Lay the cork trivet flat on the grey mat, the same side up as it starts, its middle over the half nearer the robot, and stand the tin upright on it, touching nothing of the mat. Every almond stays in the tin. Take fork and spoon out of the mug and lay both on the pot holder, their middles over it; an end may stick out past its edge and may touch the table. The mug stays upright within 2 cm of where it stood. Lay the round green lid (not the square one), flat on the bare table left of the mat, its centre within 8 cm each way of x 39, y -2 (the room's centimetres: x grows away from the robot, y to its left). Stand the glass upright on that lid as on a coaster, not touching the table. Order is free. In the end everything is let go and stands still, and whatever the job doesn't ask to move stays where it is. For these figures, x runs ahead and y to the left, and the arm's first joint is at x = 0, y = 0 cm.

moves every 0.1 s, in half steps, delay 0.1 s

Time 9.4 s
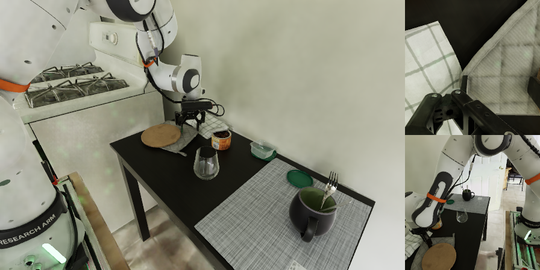C532 R486625460496600500403496476074e451488374

R493500485
R494500487
R496500490
R499500494
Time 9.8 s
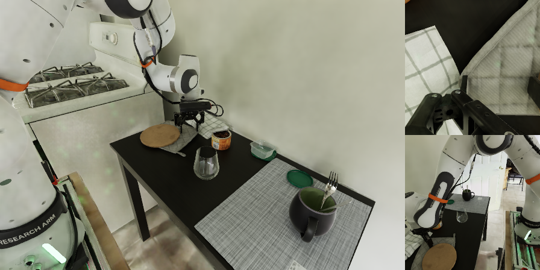C532 R486625459498600500403498477074e450487374

hold
hold
R493456500501498494500
R485410498504498491500
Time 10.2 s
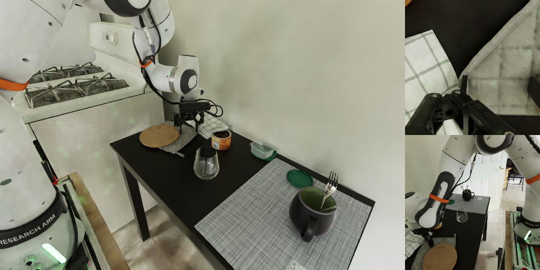C532 R485625458498600499403498478074e449485373

R458406489508494479490
R435414482513492468490
R429440476513492468493
R416464470514492466493
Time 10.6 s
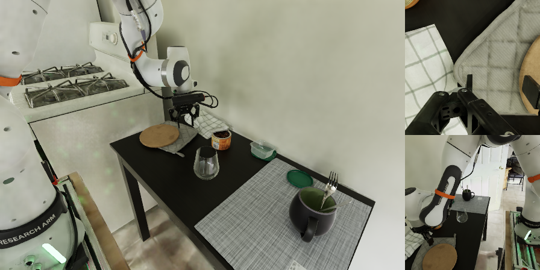C532 R482616458506600502403506476064e444479371

R415476468515492463493
R430480475513494468495
R424480476513494468492
R424476479515494467492
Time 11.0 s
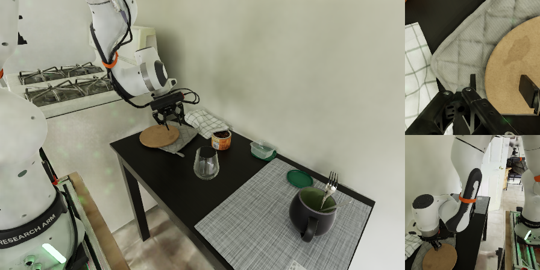C532 R468614453526596509408528472055e429471369

R437476485514494470495
R429476485515494467493
R426476487516492464493
R438478491515494467493
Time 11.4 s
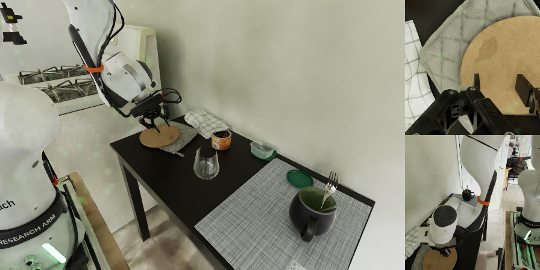C532 R458614448539591515414542471049e419468368

R434476492515494463492
R434474492515494460492
R444472497515494463495
R437474497516494462487
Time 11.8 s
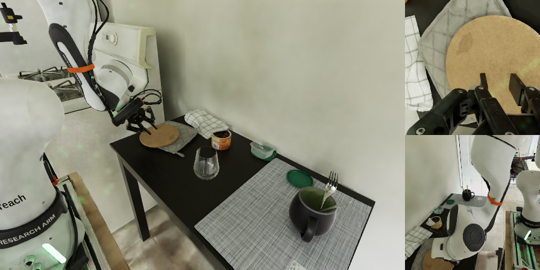C532 R447613444553582522423557471034e408466367

R437474497515492460487
R441476499515492463490
R449494505512492469500
R464508510510494478500
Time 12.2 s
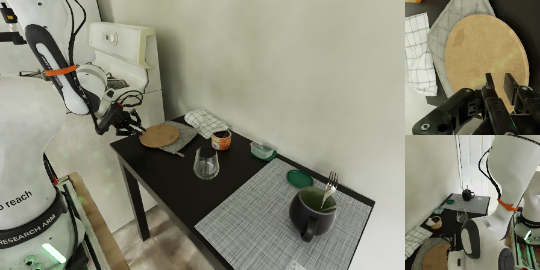C532 R436612440566569529437573473021e399466365

R479518515507496481500
R487524520507498484500
R489522523506498487500
R485518528504496488500
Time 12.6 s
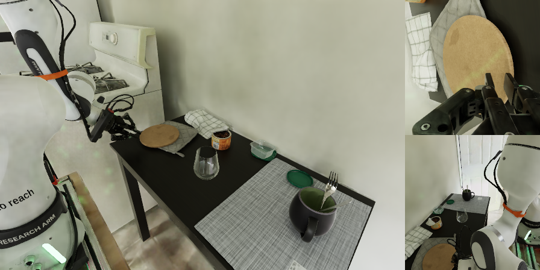C532 R432615437571563532442577474021e394468367

R485516533505496490500
R485514533505496490500
R483514534505496490500
R485512533505496490500
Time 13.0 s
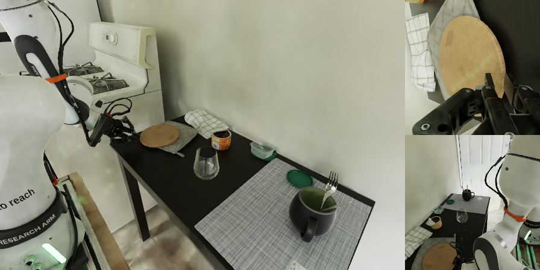C532 R431618437572561532444579475021e392470369

R485508533504496491500
R488504533505496492500
R491500534503496493500
R492498533504496495500
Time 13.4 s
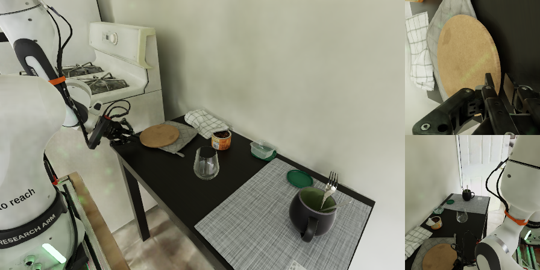C532 R430619437573560533446580475021e390472370

R492498533504498495500
R492498533504498495500
R494500528
R494504518
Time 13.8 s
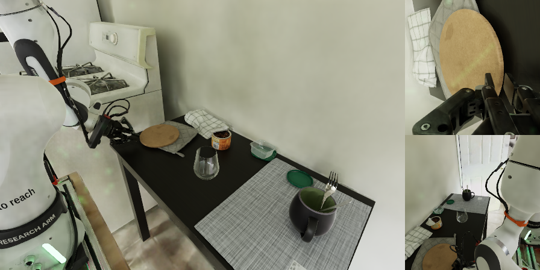C532 R429619439573558535447581475021e389473370

R500504507
R503504501
R505500497
R504498495
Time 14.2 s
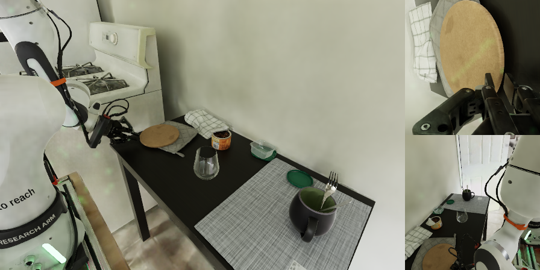C532 R429619441574557536448582475021e389474372

R502498496
R498498497
R496496498
R496496498
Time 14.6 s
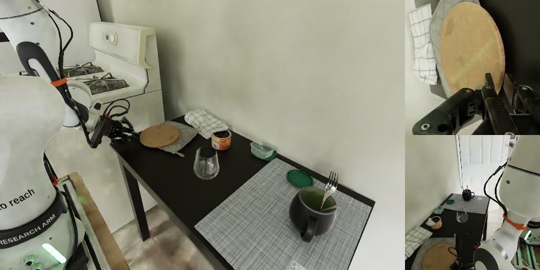C532 R429619441574557535448582476021e389474372

R499496498
R499496498
R499496498
R499496498
R501496497
R501498497
R500498496
R501500494
R501500494
R505512490
R509522488
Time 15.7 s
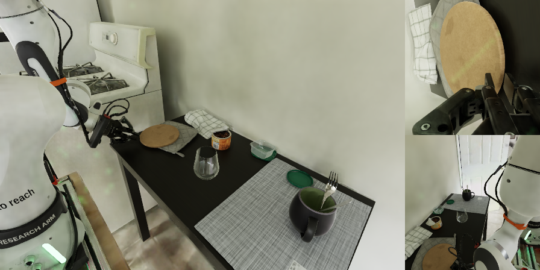C532 R429619441574558535448582476021e389474372

R508522490
R511524498
R511528507
R514530510
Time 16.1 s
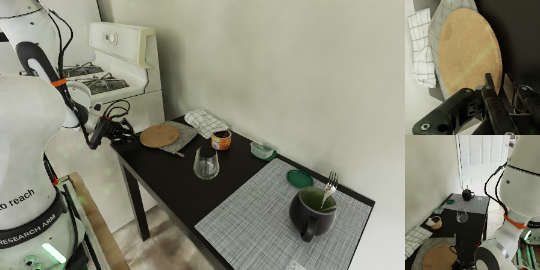C532 R430620439574558534448582475021e389474372

R514532515
R509528518
R511526521
R513522525
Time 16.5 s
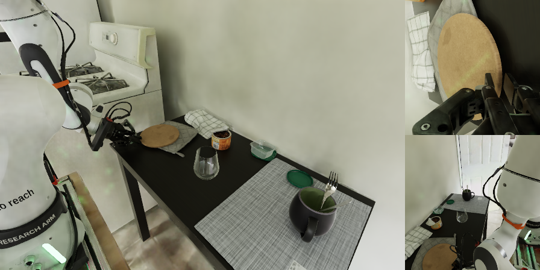C532 R432621438575557533448582476021e390475373

R516522526
R519520526
R513520525
R509520523
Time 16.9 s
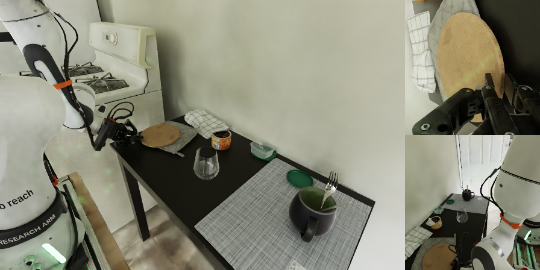C532 R434622439575557533448582476021e390475374

R505520520
R502520518
R502520518
R502518518
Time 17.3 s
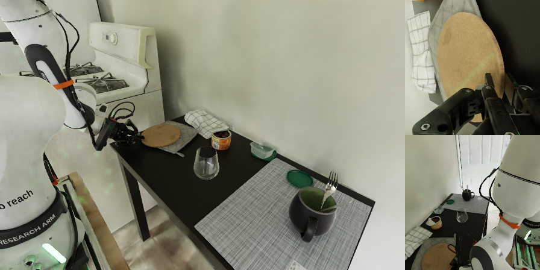C532 R434622440575558533448582476021e391476374

R502516515
R502512511
R500508504
R497508499
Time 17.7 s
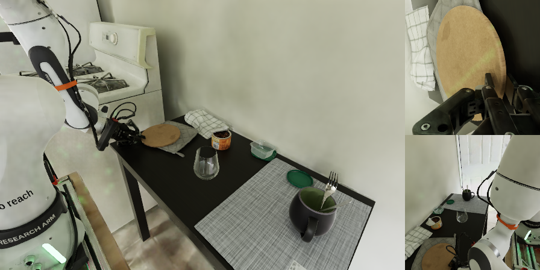C532 R435623442574557535448582476021e390477375

R498508497
R498508497
R502508499
R507508500
R507508500497498499479
R506508499497500499479
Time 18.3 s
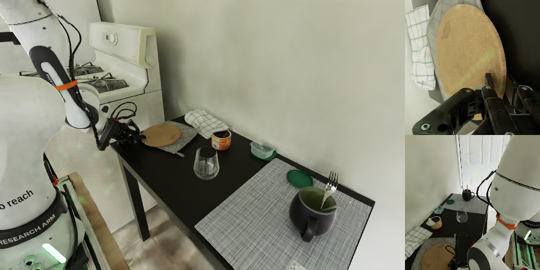C532 R435623442574557535448582476021e390477376

R505508497497500499483
R502506496498500501484
R502506496498500501484
R502506496
R501506494
R501506494
R501506494
R501494494
R501482494
R501462494
R501442494
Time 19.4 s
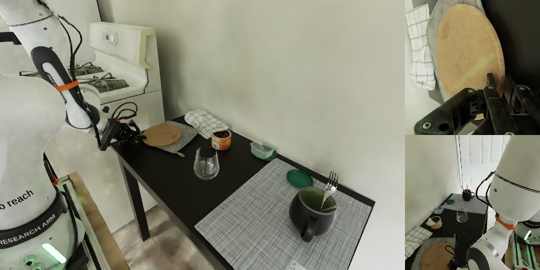C532 R436623443574557536448582476017e390477376

R500424496
R499412491
R498404485
R499402479
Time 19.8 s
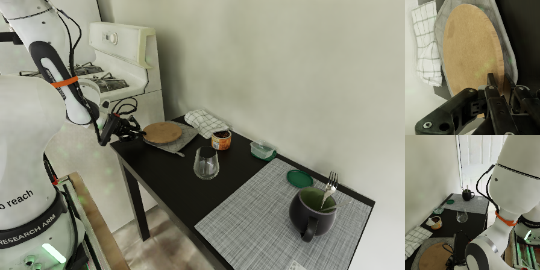C532 R436619445574557536448582476015e392475374

R500422477497502499486
R501440476496502498487
R503458475498504497488
R504468476497504495490
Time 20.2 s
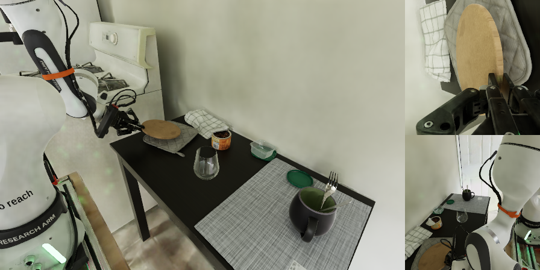C532 R436611445572558537447581475012e395469368

R505472478497504495490
R503472479497504495490
R501474483
R497478488
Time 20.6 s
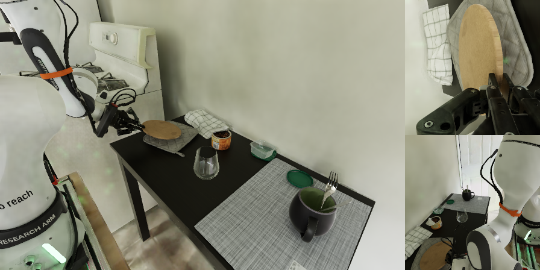C532 R437609443574558535448582475012e396467366

R496486493
R496494498
hold
R499502503
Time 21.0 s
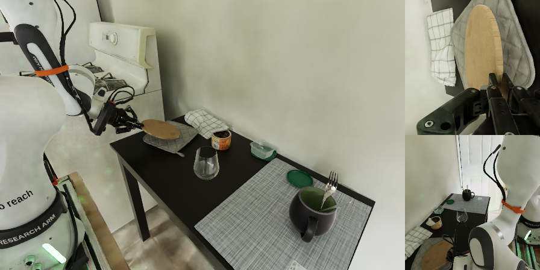C532 R436606442574557535448582475011e397465364

R500504504
R500504504
R499504506
R499504506
R499504506
R499504506
R499504506
R499504506
R500504504
R499504503
hold
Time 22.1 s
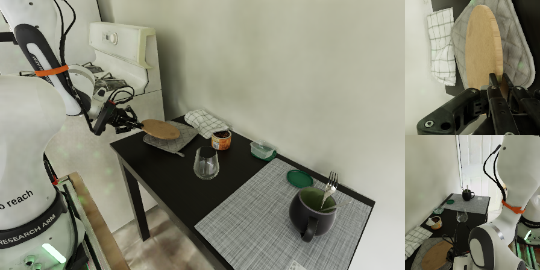C532 R436606442574557535448582475011e397466364

hold
hold
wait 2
R504456495
R507410493
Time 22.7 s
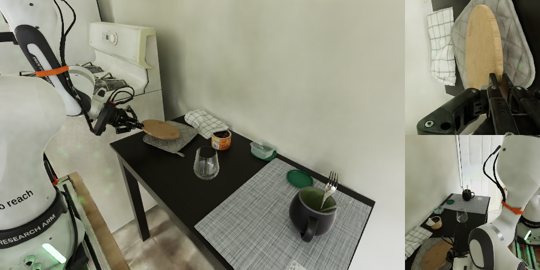C532 R436607442574557535449582475011e396466364

R521370477501506502490
R536344459501510502490
R561352424499516503490
R583370399499520506490
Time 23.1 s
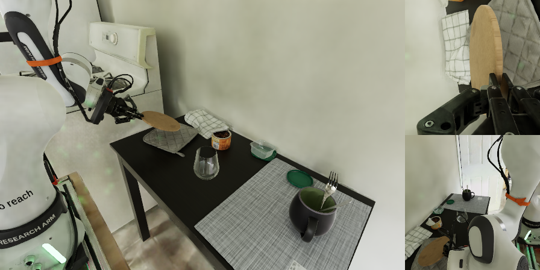C532 R437595444576556533449583477010e400461357

R569414410499516506490
R565444411499516506490
R562466414499516503490
R566474412499518503490
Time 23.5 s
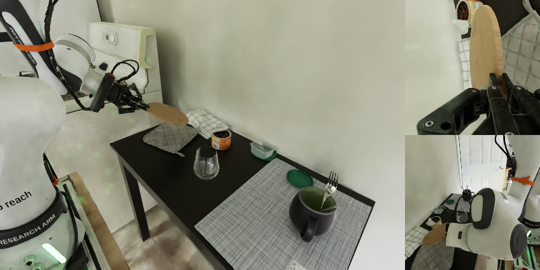C532 R447581434578557526446582482010e410454341

R552480432499514503490
R554480431499514503490
R558480427499516503490
R566480417499518503490
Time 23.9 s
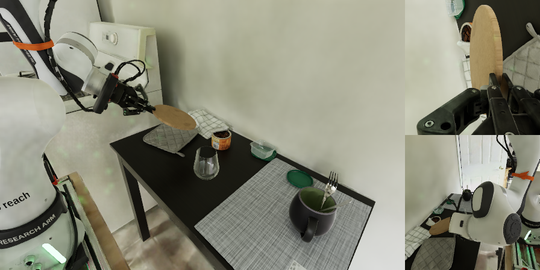C532 R455579425580557519445582487010e413452335

R551482431499514503490
R550482429502514503490
R553484425502516503490
R561486416501518502490
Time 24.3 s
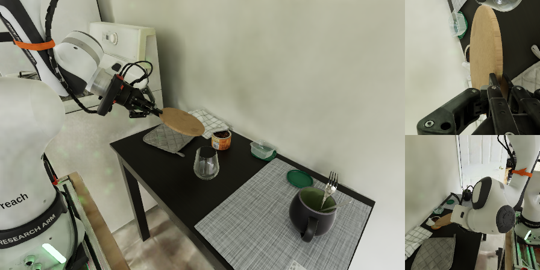C532 R464578415582557511444582492010e416452330

R547488431501514502490
R547490428502514503490
R549490427503514501490
R557492418503516501490
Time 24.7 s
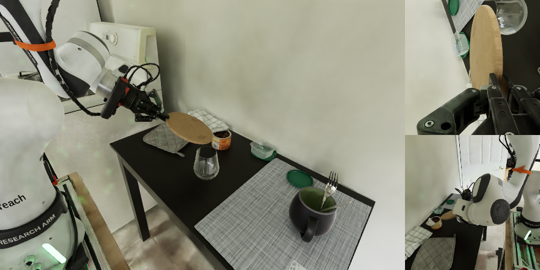C532 R471578407582557503443582496010e418451326

R546492434503512501490
R545494432504512500490
R546496427504514500490
R554500417504516500490
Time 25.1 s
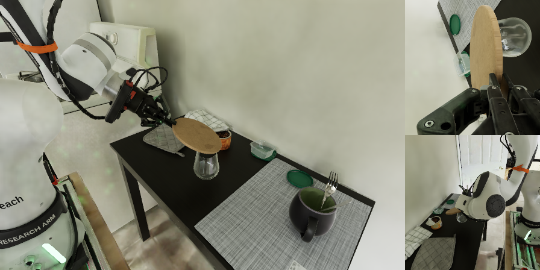C532 R479579396582557495443582501010e420451321

R542498434507512500490
R542500432507512500490
R541504430507514500490
R547508419506516499490
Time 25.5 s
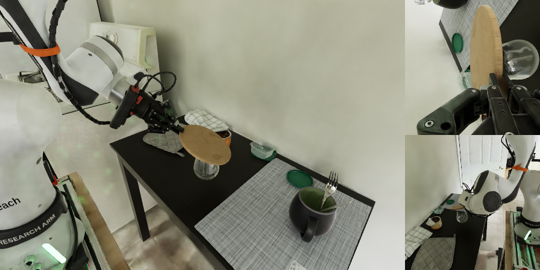C532 R486580386581557488443582505010e421451318

R536506436506512499490
R534510434506512499490
R537512430507514500490
R542518420507516500490
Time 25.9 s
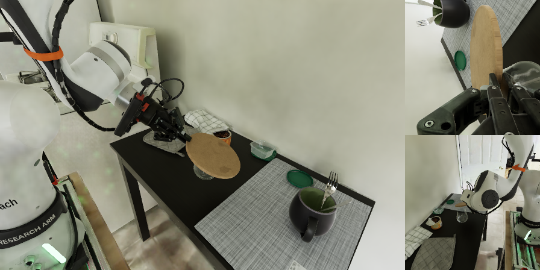C532 R491582376580557481444582510010e422451317

R533514435507512500490
R531520436507512500490
R530526434507514500490
R535534424507516500490
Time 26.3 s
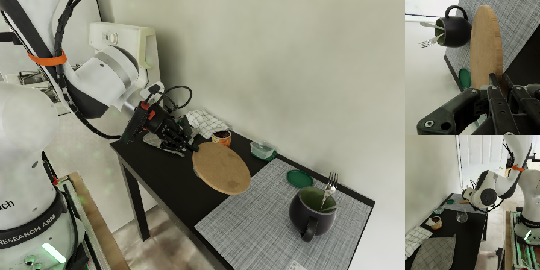C532 R497584366579556474446583515010e423452316

R528530443506512501490
R526542444506510501490
R526552446506510501490
R528562443506512501490
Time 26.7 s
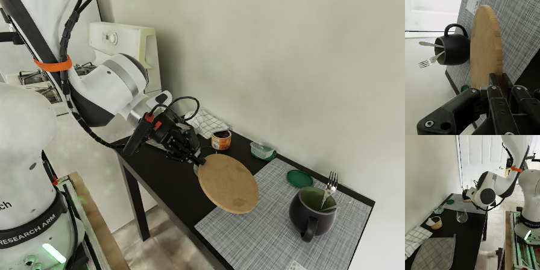C532 R501588356576556469447583519010e424452319

R528578447506512501490
R529588456503510501490
R528588466503506501490
R525596475
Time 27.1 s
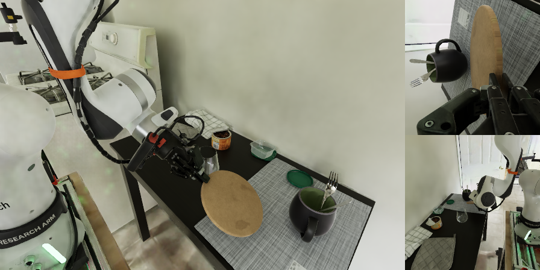C532 R504598349574557465448582524010e427453331

R522604482500502500490
R518596487
R512594493
R507594496
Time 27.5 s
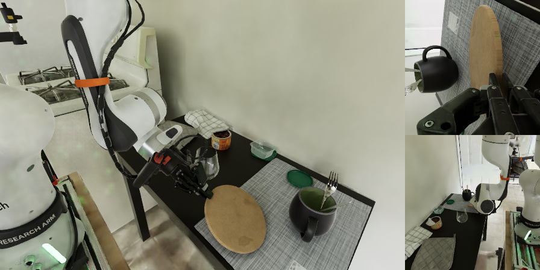C532 R506609346574556463450583524010e430460352

R501586497503500505490
R500578496504502507490
R497558495505502509490
R497540495505502509490
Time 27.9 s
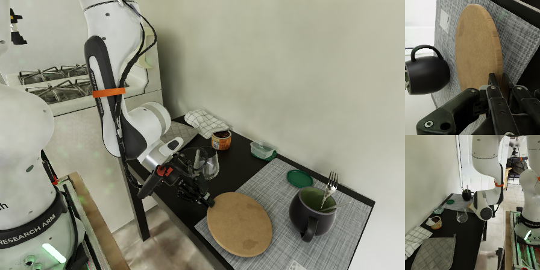C532 R508618346576554463452584523012e432469366

R496524493505500509514
R497512492506500510505
R497506492506500510515
R502500492507502507507
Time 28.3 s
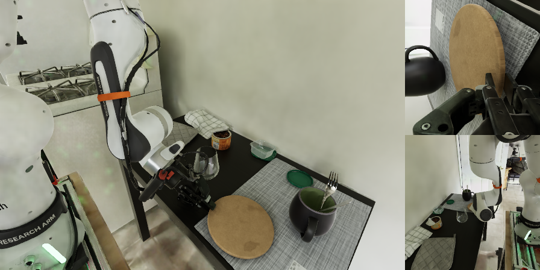C532 R508620346575554463451584523019e433471369

R500498493506502506511
R499498494506500506500
R497498495504500507500
R497498495504500507500
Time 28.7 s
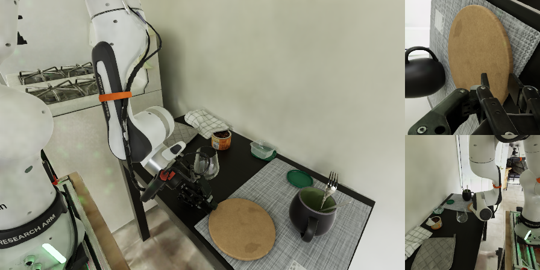C532 R509621345575555463451584524030e434471368

R497498495504500507500
R497498495504500507500
R497498495506500506500
R495496496
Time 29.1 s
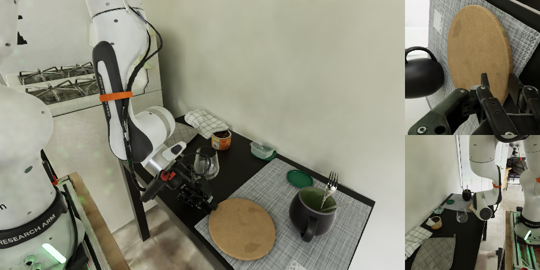C532 R509621345575555463450583524030e434471368

R493496497
R492498498
R482498504
R476498510
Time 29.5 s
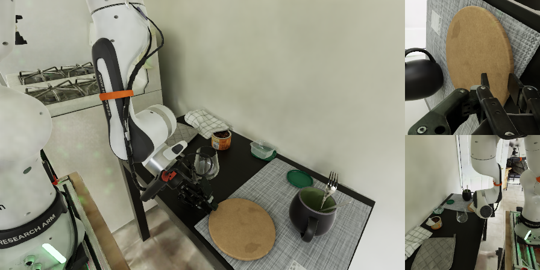C532 R508620345573558464448581526030e435469365

R473500514
R467488518
R460476522
R468476517
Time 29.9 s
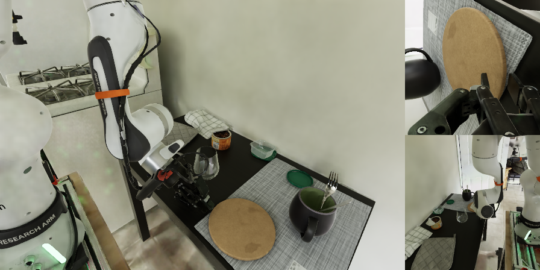C532 R505620346572559465447580527030e434468364

R480480513495500496500
R489484505494500494500
R496490500494500494500
R497492499494500494500
